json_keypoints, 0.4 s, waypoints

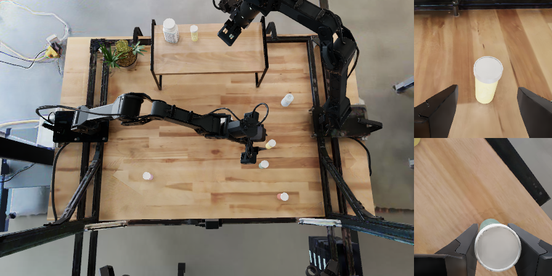R 297 -83 194, 22 27 -94, 78 -62 0, 23. L -81 -196 65, -11 -81 -57, -99 13 1, 48. Camera -261 15 983, 21 0 -98, -2 -100 0
{"right": {"points": [270.9, -116.1, 306.7, 280.4, -69.7, 194.3, 314.4, -96.7, 194.4]}, "left": {"points": [-68.0, -98.1, 133.3, -114.7, -191.3, 64.8, -47.1, -199.9, 64.4]}}

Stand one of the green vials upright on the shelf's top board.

{"right": {"points": [271.0, -116.4, 296.1, 271.0, -62.5, 183.7, 323.8, -104.4, 183.9]}, "left": {"points": [-71.8, -130.3, 109.3, -115.8, -223.8, 40.6, -52.6, -231.8, 40.4]}}
